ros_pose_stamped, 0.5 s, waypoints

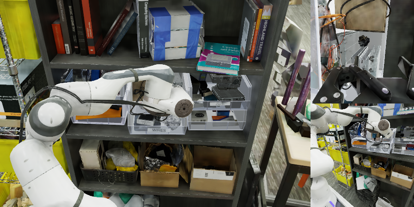R 725 -156 623, 93 26 -27, 26 7 96, 78. Camera -408 -273 1285, 82 12 -56, 15 -99 0
pose: {position: {x: 0.7250, y: -0.1560, z: 0.6232}, orientation: {x: 0.482, y: 0.635, z: 0.483, w: 0.363}}
gripper: {position: 0.0778}

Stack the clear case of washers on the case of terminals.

pose: {position: {x: 0.7365, y: -0.1523, z: 0.6293}, orientation: {x: 0.476, y: 0.627, z: 0.492, w: 0.373}}
